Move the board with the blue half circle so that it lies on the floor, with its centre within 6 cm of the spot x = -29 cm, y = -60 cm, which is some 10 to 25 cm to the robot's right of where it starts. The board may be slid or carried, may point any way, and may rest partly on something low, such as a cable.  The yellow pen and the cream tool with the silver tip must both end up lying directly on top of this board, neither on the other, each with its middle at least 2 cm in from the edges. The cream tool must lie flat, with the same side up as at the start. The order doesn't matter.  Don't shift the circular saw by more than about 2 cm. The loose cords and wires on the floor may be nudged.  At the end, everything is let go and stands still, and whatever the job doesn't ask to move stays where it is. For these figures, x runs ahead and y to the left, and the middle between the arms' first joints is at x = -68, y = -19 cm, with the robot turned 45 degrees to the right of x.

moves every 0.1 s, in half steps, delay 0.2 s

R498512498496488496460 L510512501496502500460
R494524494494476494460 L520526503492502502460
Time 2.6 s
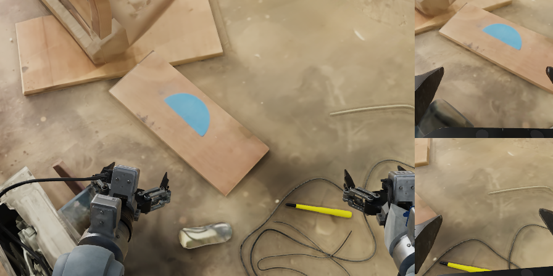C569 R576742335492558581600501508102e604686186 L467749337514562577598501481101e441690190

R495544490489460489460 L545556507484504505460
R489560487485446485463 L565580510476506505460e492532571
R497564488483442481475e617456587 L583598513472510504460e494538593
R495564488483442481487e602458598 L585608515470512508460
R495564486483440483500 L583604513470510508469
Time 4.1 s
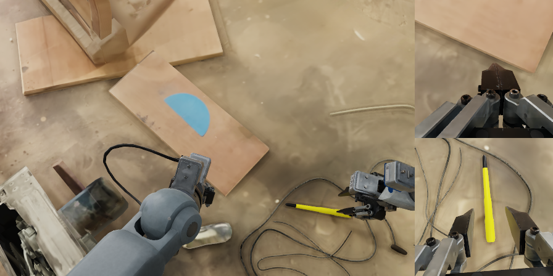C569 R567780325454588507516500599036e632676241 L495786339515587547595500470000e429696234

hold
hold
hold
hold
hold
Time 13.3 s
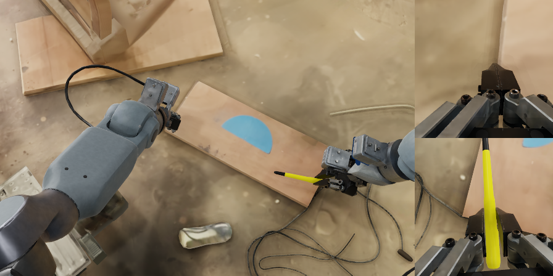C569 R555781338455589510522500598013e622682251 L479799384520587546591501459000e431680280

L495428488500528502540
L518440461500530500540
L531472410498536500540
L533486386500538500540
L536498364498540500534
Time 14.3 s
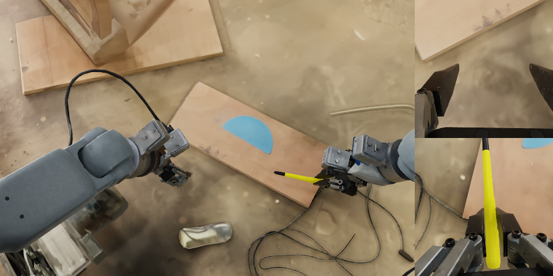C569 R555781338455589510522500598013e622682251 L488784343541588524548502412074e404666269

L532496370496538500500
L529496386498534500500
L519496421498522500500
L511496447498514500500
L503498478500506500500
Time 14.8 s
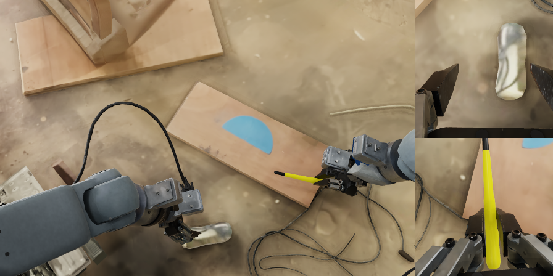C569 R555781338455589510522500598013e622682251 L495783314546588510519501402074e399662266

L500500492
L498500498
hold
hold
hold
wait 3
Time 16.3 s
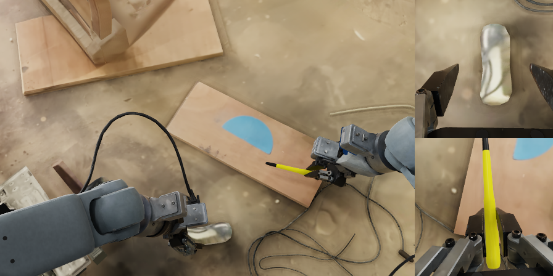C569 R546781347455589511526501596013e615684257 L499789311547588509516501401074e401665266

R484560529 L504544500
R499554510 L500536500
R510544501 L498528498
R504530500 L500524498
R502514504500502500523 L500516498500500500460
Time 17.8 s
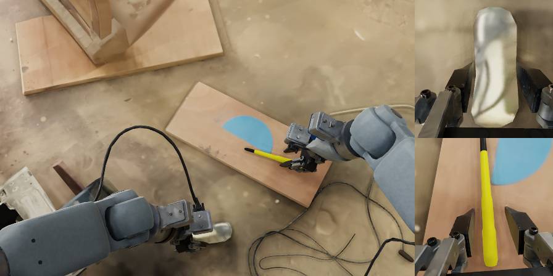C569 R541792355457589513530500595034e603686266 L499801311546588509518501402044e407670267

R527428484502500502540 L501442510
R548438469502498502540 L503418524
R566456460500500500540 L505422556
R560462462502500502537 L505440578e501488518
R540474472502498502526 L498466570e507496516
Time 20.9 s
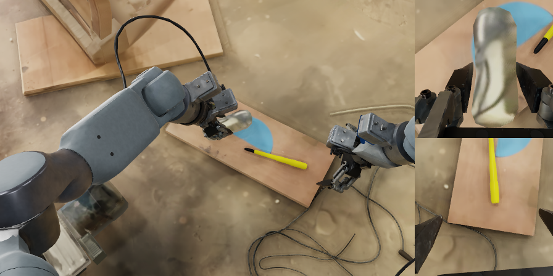C569 R557774346456589513530500596101e622681254 L512791374544588518538500407044e439672293

L488536495
L492520496498500502523
L492512496498500502523
L492506498500500502520
L494504498500500502506
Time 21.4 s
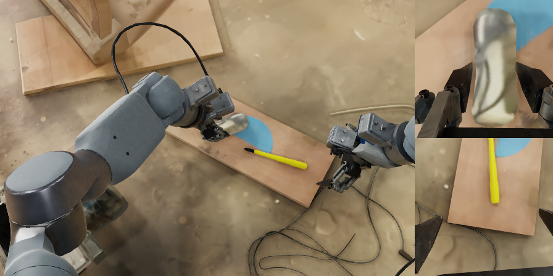C569 R557774346456589513530500596101e622681254 L510797374543588518539500408061e446674293

L494504498
L492504498
L494504498
L496490498
L496476498
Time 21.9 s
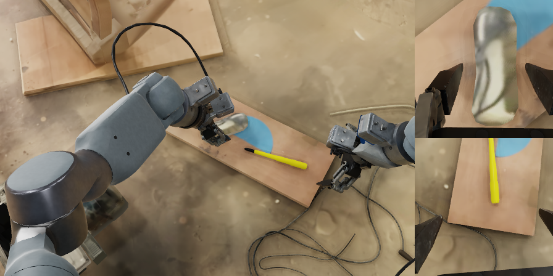C569 R557774346456589513530500596101e622681254 L510797374543588518538501408066e444674293

L498442496502500500535
L502414494502502498535
L493410476502502496524
L485420457502502496507e409482461
L485448457e436490464
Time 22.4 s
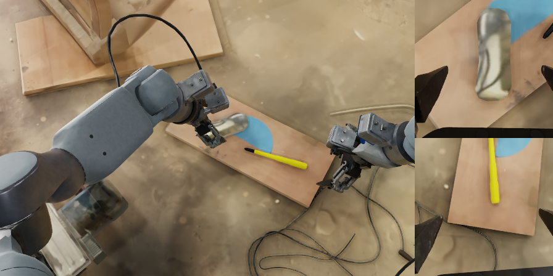C569 R557774346456589513530500596101e622681254 L505784372541589519539501408100e432670291

L498468468
L505484486
L502496496
L504498498
L504498498
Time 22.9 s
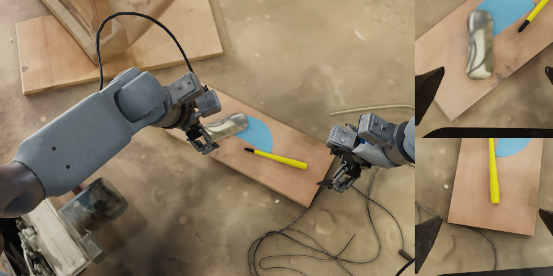C569 R557774346456589513530500596101e622681254 L502776366542589519538501408100e420668286

hold
hold
hold
hold
hold
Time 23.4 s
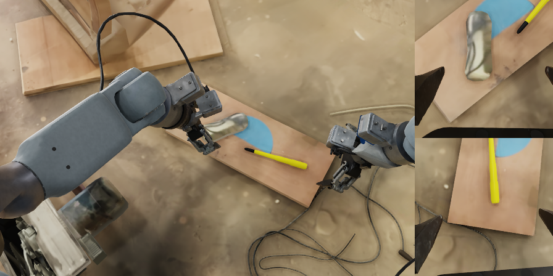C569 R557774346456589513530500596101e622681254 L502776366543588519538501408100e420668286

hold
hold
hold
hold
hold
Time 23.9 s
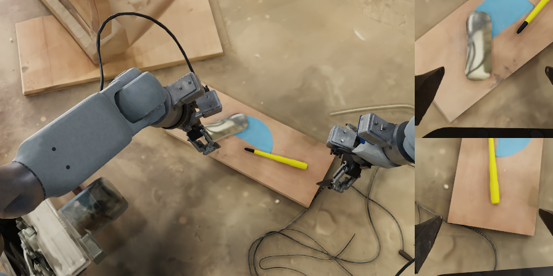C569 R557774346456589513530500596101e622681254 L502776366543588519538501408100e420668286

hold
hold
hold
hold
hold
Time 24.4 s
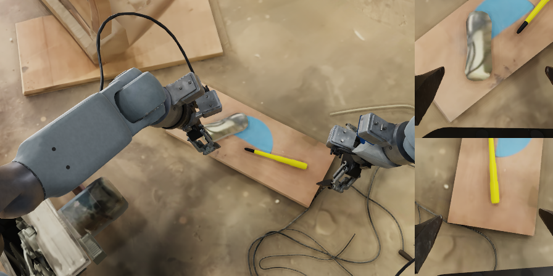C569 R557774346456589513530500596101e622681254 L502776366543588519538501408100e420668286

done
